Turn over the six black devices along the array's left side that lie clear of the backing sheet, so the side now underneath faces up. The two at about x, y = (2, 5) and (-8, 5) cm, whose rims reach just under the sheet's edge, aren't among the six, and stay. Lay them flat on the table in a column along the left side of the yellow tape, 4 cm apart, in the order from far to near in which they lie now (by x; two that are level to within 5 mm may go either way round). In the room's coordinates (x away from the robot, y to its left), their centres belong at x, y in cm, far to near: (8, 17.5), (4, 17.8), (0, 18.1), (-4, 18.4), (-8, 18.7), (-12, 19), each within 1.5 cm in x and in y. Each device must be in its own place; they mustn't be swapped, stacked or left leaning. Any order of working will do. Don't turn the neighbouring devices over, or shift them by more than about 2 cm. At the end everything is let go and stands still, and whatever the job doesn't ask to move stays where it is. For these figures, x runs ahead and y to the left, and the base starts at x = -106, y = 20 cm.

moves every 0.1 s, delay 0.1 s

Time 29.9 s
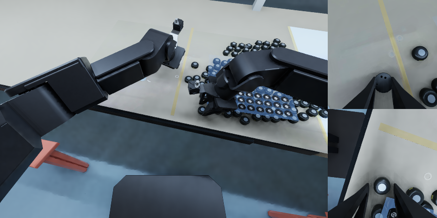C560 R532603309467594497488499599039e620548284 L510599359527581551588500453025e430563297

R500506500 L500511497
R500505500 L500509497
R500504500 L500507498
R499502499 L500506497
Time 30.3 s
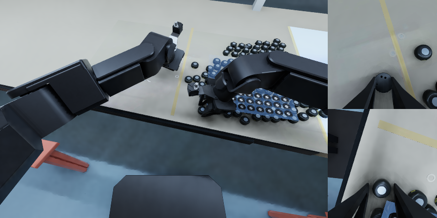C560 R532605309467594497488499599039e620549283 L510601359527581551588500453025e430564297

L500505497
L500504497
L500504498
L500504498
L500503498
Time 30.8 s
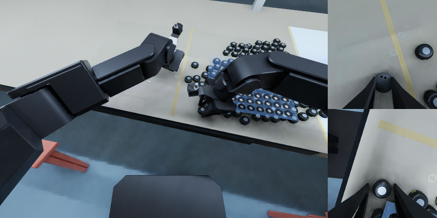C560 R532605309466594497488499599039e620549283 L510602359527582551588500453025e430564297

L500502499
hold
hold
R499501500500500500474 L500500499500500500517
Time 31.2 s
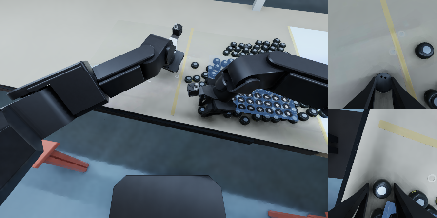C560 R532605309466594497488499599039e620549283 L509602359527582551588500453025e430565297

R499501500500500500474 L500500500500500500517
R500501500500501500484 L500500500500501500513
R500498499500500501491 L500500500
R501498498500500500491
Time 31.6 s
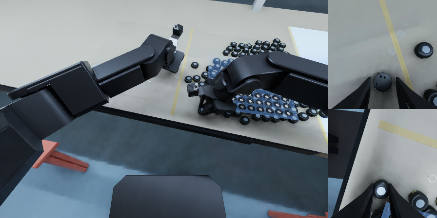C560 R532605309466594497488499599024e620549283 L510602359527582551588500453039e430565297

R501499498500500500490
R501499498
R499486499 L499487500
R497474500 L499475500
R494470504503501507490 L500471501498500494515
R493469508506502514490 L501469502497500487515
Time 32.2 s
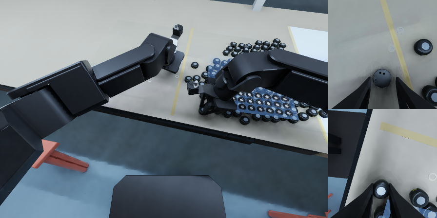C560 R531602308466594495490502599024e620548283 L510601357528584547588498453042e430564296

R496474509506504517490 L495475501495499484509
R502479509505507518490 L490480499493499484500
R502481509504507518490 L486486497492498485500
R500481509505506517490 L488487496492498485500
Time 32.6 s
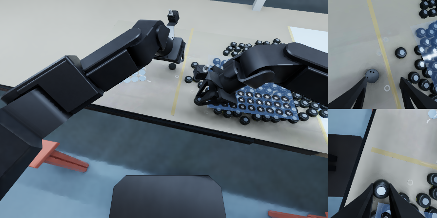C560 R527593312443582503497494600024e624548279 L512592356546580539585474453053e427565295

R499480511505506517490 L490485495492499484500
R500480510505506518490 L489485496493498484500
R501482512505507517490 L488486496493498484500e491517482
R501483512504507517490 L489486494492498484500e492517482
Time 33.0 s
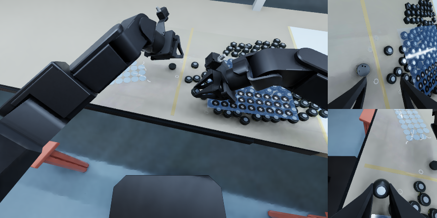C560 R524587316424564512506489599024e627552273 L511587353564571530576449458053e424570290

R500482513504507517490 L490486493491498484500
R501483514504507517490 L492485493492499484500
R501484516505507517490 L492485494493499484500
R501486516504508517490 L492487493492499484500
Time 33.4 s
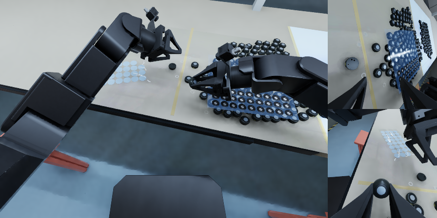C560 R521580319411541521517487598024e628556268 L510582349579557522561428467053e422576284

R499485515503507517490 L494487491492499484500
R496485514504506518490 L494486492493499484500
R493483516505506519490e488525493 L497485491492500483500
R494485515503507518490e486526493 L499484490492500483500
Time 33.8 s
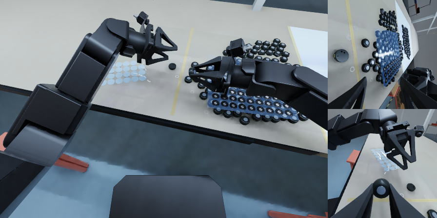C560 R520575324406517530528488595024e626562265 L507578346590540516543413478053e422582277

R494485516503507519490 L501485490492499483500
R495485515504506518490 L501485489492499483500
R494487516504507518490 L502485489493500483500
R493487516504507518490 L503485489493500483500
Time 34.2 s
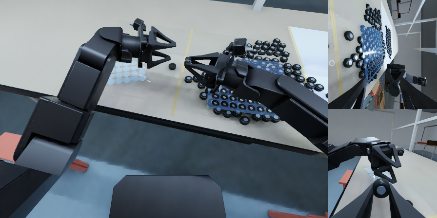C560 R516570330408490538539493592024e620572263 L508573342597520513521403490053e426588271

R494491512503506517490 L504488490493500484500e521519483
R497493509503506516490 L506491491493500485500e523518483
R501497506501504509490 L510493492496499490500
R502499504500502503490 L510496494500499497500
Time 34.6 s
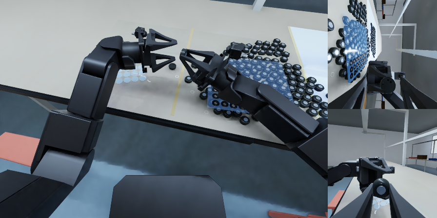C560 R513567333416468543546500589024e613580262 L510570338599501512501400501053e432594266

R504495504 L508496494
R504495504 L508495494
R504495503 L507497495
R504495503 L508498494
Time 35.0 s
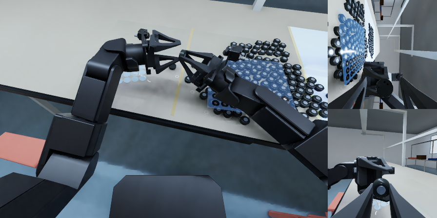C560 R513568333416468544547500588024e612581261 L512569337599499513499400500053e435596264

R503497502 L508498494
R502498501 L510497493
R501498501 L508497494
L505497496
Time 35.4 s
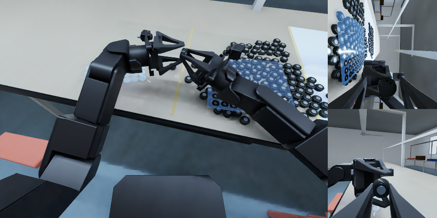C560 R514567333417467545547500588024e612581261 L515569336599499513499400500053e436596264

L502498498
L501498498
L501499498
L501499498
L502499499
L501499499
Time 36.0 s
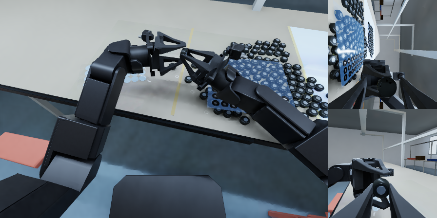C560 R514567333417467545547500588024e612581261 L515569335599499513499400500053e436597264

hold
hold
hold
hold
L500500500500500500461
